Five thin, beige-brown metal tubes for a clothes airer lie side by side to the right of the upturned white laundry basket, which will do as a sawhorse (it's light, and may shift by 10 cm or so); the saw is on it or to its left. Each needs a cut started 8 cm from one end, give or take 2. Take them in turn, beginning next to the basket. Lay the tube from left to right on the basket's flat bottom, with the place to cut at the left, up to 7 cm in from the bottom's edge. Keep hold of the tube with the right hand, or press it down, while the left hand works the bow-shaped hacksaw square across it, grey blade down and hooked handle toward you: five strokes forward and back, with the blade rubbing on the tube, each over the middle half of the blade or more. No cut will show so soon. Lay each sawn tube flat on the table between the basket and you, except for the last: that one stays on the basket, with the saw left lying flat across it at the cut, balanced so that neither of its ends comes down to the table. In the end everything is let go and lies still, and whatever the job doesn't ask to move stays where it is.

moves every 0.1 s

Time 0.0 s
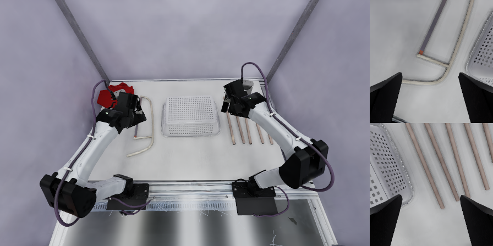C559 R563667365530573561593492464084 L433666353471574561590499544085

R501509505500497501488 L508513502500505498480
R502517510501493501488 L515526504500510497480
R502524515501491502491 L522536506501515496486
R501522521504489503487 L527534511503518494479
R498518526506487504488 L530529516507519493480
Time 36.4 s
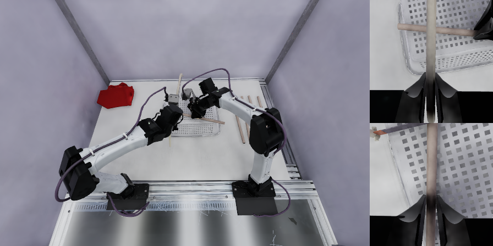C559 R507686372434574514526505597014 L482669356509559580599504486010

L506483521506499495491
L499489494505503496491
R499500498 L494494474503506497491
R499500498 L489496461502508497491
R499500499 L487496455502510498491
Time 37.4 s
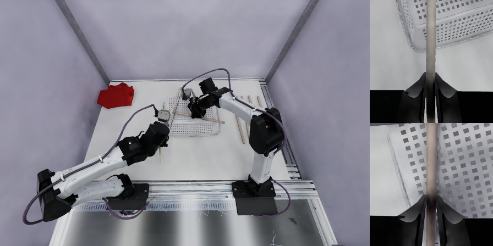C559 R507686372434574514525504597014 L472670335521559578596503473010

L477491463503508497491
L477491464504508497491
L475491466503508497491
L472490468503508497491
L476491476503505498491
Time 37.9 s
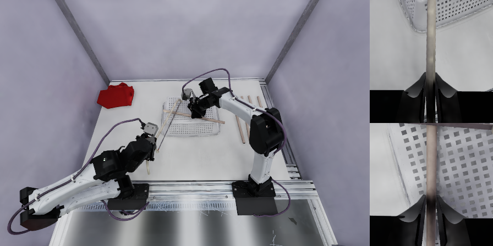C559 R507686372434574513525504597014 L463669322529558576593502463010

L496491497503501498491
L515491518504497498491
L529489534505493497491
L534486542505492496491
L534480545506492494491
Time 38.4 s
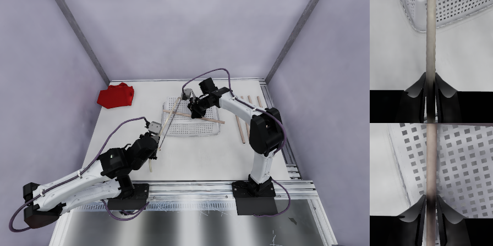C559 R507686372434574513525505597014 L466671325525561576594505465010

L534474547508492492491
L532472549508492491491
L531472550509492491491
L529472552509492491491
L526472553509492492491
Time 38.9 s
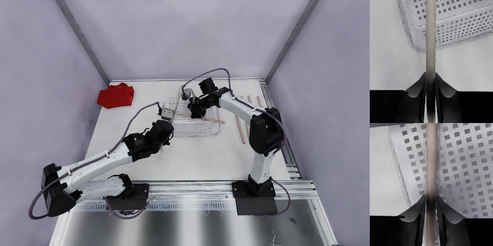C559 R507686372434574513525505597014 L475671340515561577597506476010

L525472554509492492491
L523472555508492493491
L520473556508493493491
L517475556508493493491
L512478545508494494491
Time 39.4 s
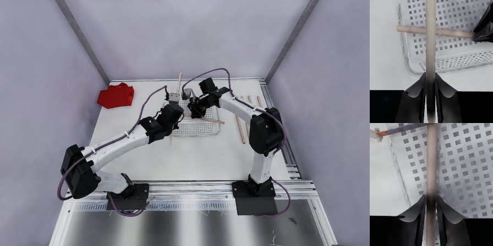C559 R507686372434574513526505597014 L483668358509559580599504486010

L505483516506499495491
L498490489504503496491
L492495471503506497491
L487496459502508498491
L486496454502510498491
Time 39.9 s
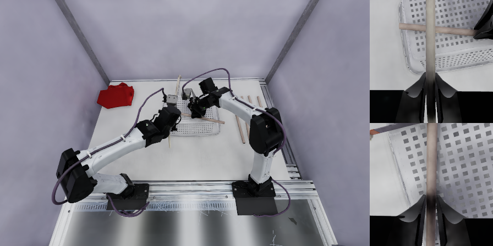C559 R507686372434574514525505597014 L481668354511558581599503485010

L486495455502510498491
L484494458503509497491
L482493459503509497491
L481493461503509497491
L479491463504508497491
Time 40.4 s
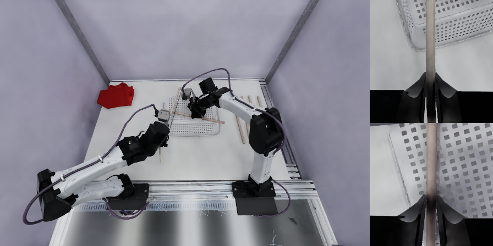C559 R507686372434574513525505597014 L472670335521559578596503473010

L480491467504508497491
L482491473504507497491
L485491479503505497491
L490491486503504497491
L493491489503503497491
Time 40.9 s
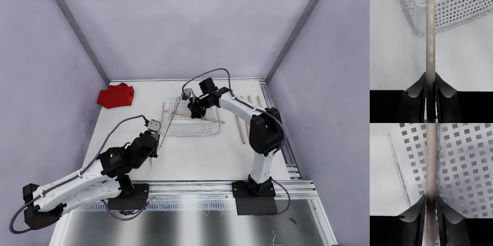C559 R507686372434574513525505597014 L465669325526559576594503465010

L494492491503503497491
L495492492503503497491
L495492494503502497491
L496492495503502496491
L497492495504502496491
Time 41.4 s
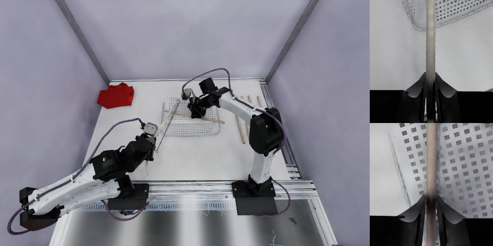C559 R507686372434574513525505597014 L462669321528559576593503463010

L497492495504502496491
L499492496503502496491
L500492499503501496491
L502491502504500495491
L504491503504500495491
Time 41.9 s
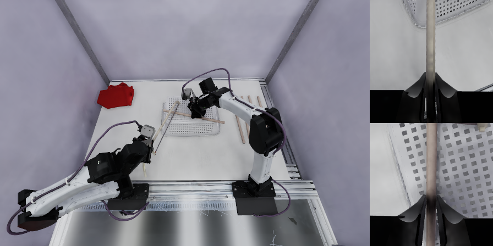C559 R507686372434574513525505597014 L460669319530559575592503461010

L504491503504500495491
L504491503504500495491
L504491503504500495491
L504491503504500496491
L505491504503500496491
L505492504503499497491
L504492505503499497491
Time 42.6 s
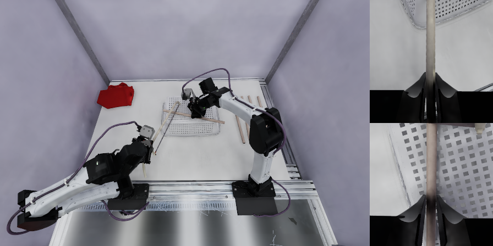C559 R507686372434574513525505597014 L460668319532557576592502461010

L503493504503499497491
L503494504502499498491
L501495503
L500497502
L499498501
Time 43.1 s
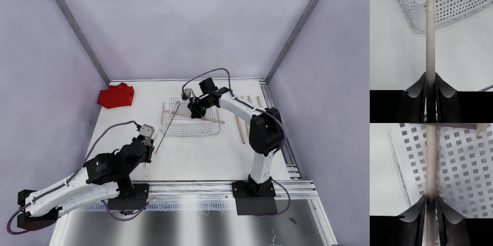C559 R507686372434574513525505597014 L461667319533555577592500461010

hold
hold
hold
L508498512500498500491
L517496523501496500491
L526494533502494500491
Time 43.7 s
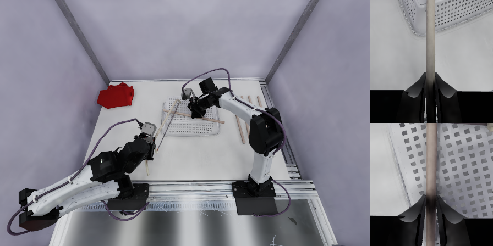C559 R507686372434574513525505597014 L464667323529555578593501464010

L529493538502494499491
L529492539502494498491
L527491539501494497491
L525491540501494497491
L522492540501495498491
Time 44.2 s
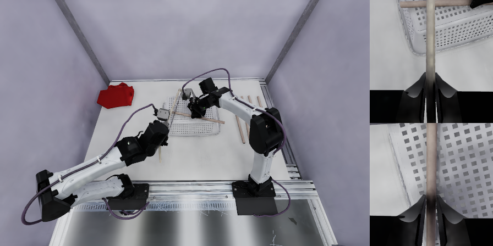C559 R507686372434574513525505597014 L475667339520555581597503475010

L520492541501495498491
L519492542500495498491
L518493543500495498491
L516493542500496498491
L514495542500496498491
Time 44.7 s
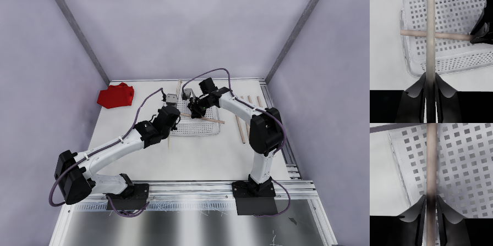C559 R507686372434574513525505597014 L482665356511554584599502485010

L512495542499496499491
L505500513498501499491
L497504485497505499491
L491509459495509500491
L485511447495511501491
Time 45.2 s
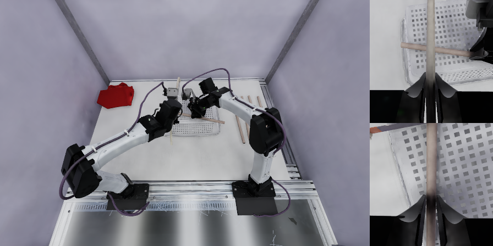C559 R507686372434574513525505597014 L482664361510552585599500488010

L485513443494512502491
L484515443494512502491
L480516445494512502491
L477518446494512503491
L476519447494511504491
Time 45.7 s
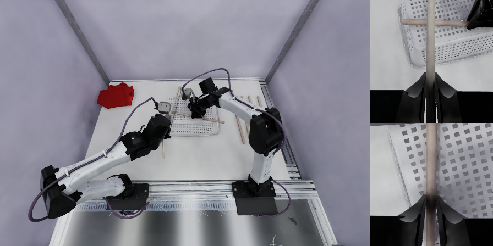C559 R507686372434574513525505597014 L476664343520550584597499478010

L474518448493511504491
L473519449493511505491
L470519450493511505491
L467519451493511506491
L466518453493511506491
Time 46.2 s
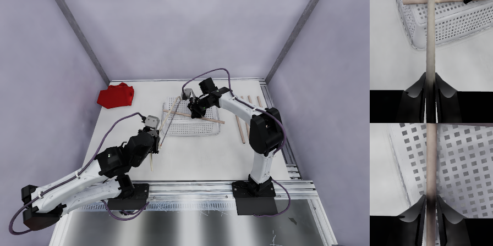C559 R507686372434574513525505597014 L466662327530549582594498467010

L471519462493509506491
L490519485494504506491
L509518507494499506491
L523516522495496506491
L527514530495495505491
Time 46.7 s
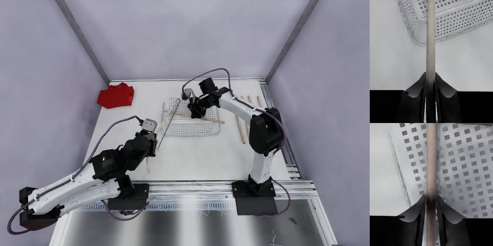C559 R507686372434574513525505597014 L466664327529551581594500466010

L526508533496495502491
L524502534497495500491
L523499535498495499491
L523498536498496498491
L522498537498496498491
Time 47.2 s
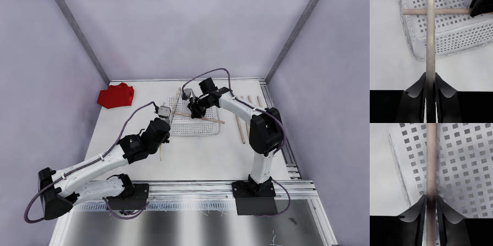C559 R506686372434574513525505597014 L475666340519553583597503476010

L520497539498496498491
L519497540498496498491
L518497540498497498491
L515497540498497498491
L513497541498496499491
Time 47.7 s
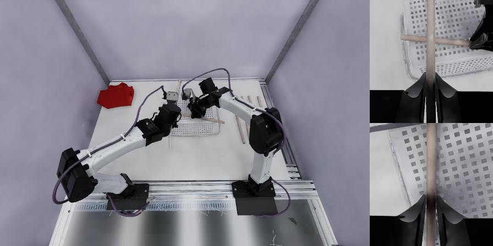C559 R506686372434574513525505597014 L482665357511553584599502486010

L510499531498498499491
L502503503497502499491
L495507475496507500491
L490510456495509500491
L485512446494511501491
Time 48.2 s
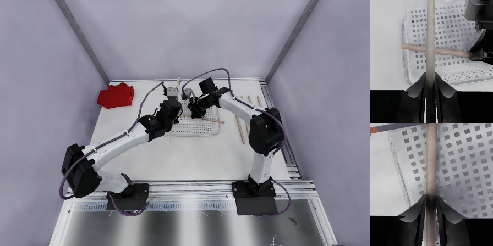C559 R506686372434574513525505597014 L482664361510551585599501488010

L484514442494512502491
L483516443494512502491
L480518445494512502491
L478519445493512503491
L476519446493511504491
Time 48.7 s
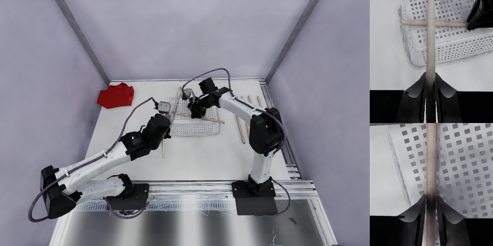C559 R506686372434574513525505597014 L476663343520550584597499478010

L474519447493511505491
L472520448493511505491
L469520450493511505491
L468519454493510506491
L469518457493510506491
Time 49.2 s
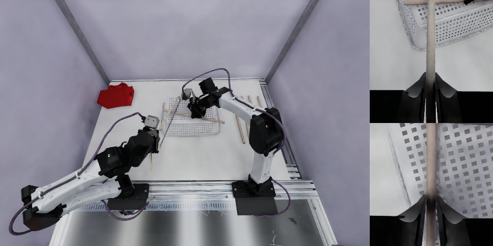C559 R506686372434574513525505597014 L467663329529549582595498468010

L478519468493508506491
L486521479493505507491
L496519491500503504491
L503516498508501500491
L503509499515501497491
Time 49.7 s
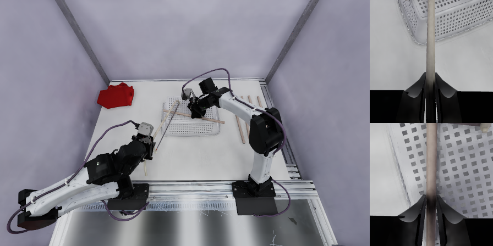C559 R506686372434574513525505597014 L463663323533546582593499464010

L502498500520501494491
L502469502521500492491
L501444504520498491491
L500450505514497493491
L498461505510497495491
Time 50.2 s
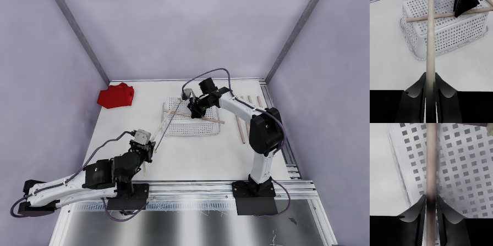C559 R506686372434574513525505597014 L464656322538526589592502461010

L498475505506497495491
L498487503504499498491
L500490502
L501490501502501498491
L502491500501501497491
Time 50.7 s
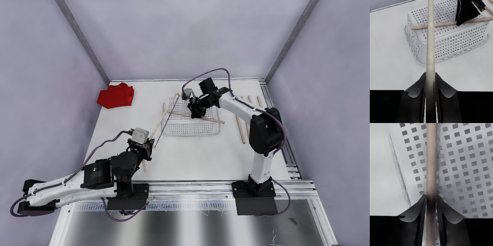C559 R506686372434574513525505597014 L463654323536523591593503463010

L501492500501500497491
L501494500500500497491
L501496500
hold
hold
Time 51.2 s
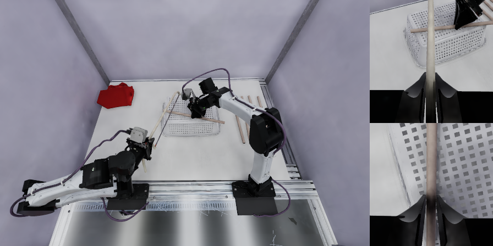C559 R506686372434574513525505597014 L464651323536521591593501463010

hold
hold
R500478498 L501487505501498499491
R500455497500499500490 L501472510502497499491
R503443481501497501490 L502459515502495499491
R502432473506495504490 L503455516503495500491
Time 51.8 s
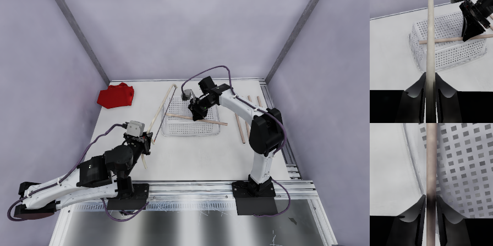C559 R509684365439579503524514596014 L463642326531518593595499469010

R500440470511494507490 L505472510
R499444469515494510490 L506490504
R497455471516494511490 L504503500500503503491
R495465475516495511490 L503507499499503504491
R493470479516495512490 L503507499499503503491
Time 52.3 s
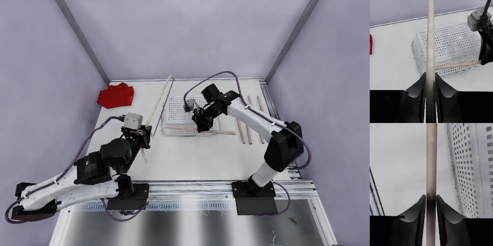C559 R514678343441581496518517597014 L463635328529516594596498471010

R491471481517495513490 L504507499499503503491
R489469484519496514490 L503507499499502503491
R487468485519496515490 L503506499499502503491
R486469486519496516490 L502506500
R486472487519497516490 L501506500
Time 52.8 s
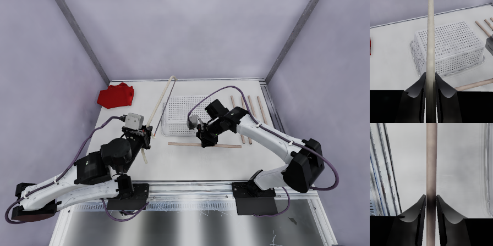C559 R518679324441580492510517598014 L464636328531517594595499468010

R486476487518497515490 L501506500
R485477487518498515490 L500505500
R483485491517498516490 L500505500
R481493495516498516490 L500505500
R480498500516498517490 L499504500
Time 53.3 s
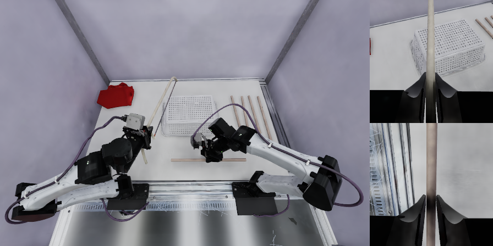C559 R522686307442581489503515599014 L464636328531518593595500468010

R475489511516499517490 L499503500
R472487520516500518490
R468485527517500519490
R468489528516500519490
R469488527516500518490
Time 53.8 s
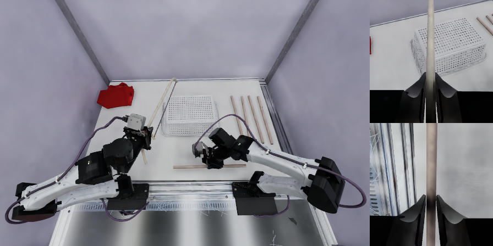C559 R524695304442581489502515599014 L464637328531518593595501468010

R468484527516499518490
R467481528516499518490
R468480528515499518490
R468480527515499517490
R469478527514499517490
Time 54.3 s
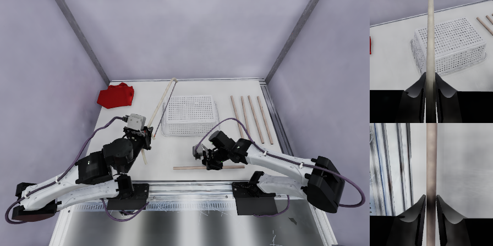C559 R523699304441580490501513599014 L464637328531518593595501468010

R469478527514499516490
R469478527514499516490
R469479527514499516490
R470477526513499516490
R470474526514499516490
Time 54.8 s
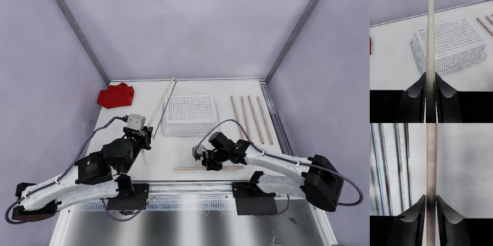C559 R523702304441580490501513599014 L464637328531518593595501468010

R470472527514499516490
R470472526514499516490
R470472526513499516490
R471473525513499515490
R474474523512500514490
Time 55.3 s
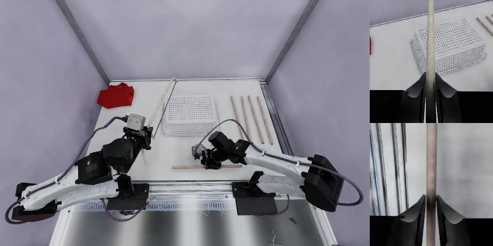C559 R521700305438578492500510600014 L464637328531518593595501468010

R477476520510500513490
R480479517509500511490
R486485512507500508490
R491491507504500505490
R496497503
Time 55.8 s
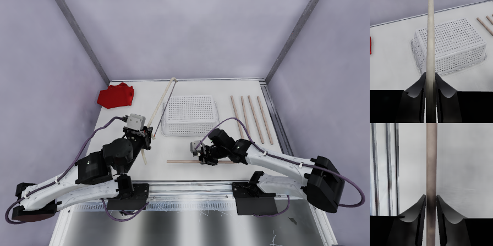C559 R516695310430572498499502600014 L464637328531518593595501468010

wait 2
R501501499
R502502499
R502501499
R502501499
R501502498
R501502499
R501501499
R502501499
R501516499
R501530499
R502540499
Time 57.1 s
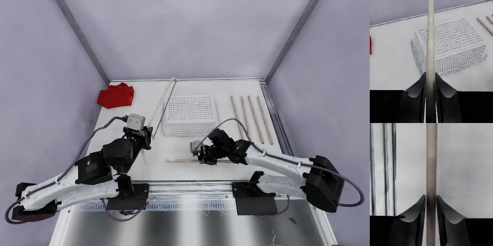C559 R515697311429571499499500600014 L464637328531518593595501468010

R503545498
R501536499
R498527501
R498521502
R500520501
